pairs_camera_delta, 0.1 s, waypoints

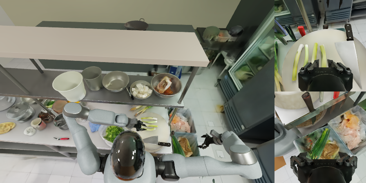R 560 455 1118, -31 42 85, 59 -62 52, 100. L 81 334 1127, 68 38 63, -4 88 -48, 28. Camera 1249, 0 -63 -77

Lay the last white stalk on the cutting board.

R: position x=+0 y=+0 z=+1 rotation rx=+0.1 ry=-0.1 rz=+0.0 grip=+1 | L: position x=-9 y=-5 z=-10 rotation rx=+0.2 ry=+0.0 rz=+0.0 grip=+18
